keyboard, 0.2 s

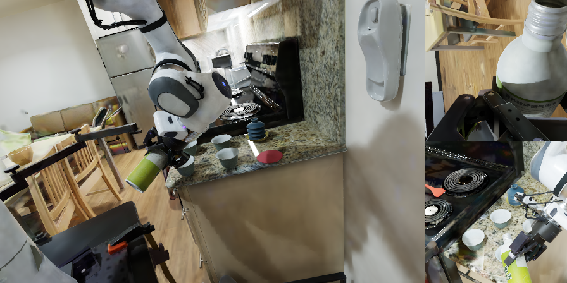R -249 283 625, -73 59 35, 59 80 -10, 64. Camera 393, -9 38 92, 97 23 0

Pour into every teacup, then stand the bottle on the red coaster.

> a2 f2 s2 k7 j6 x40
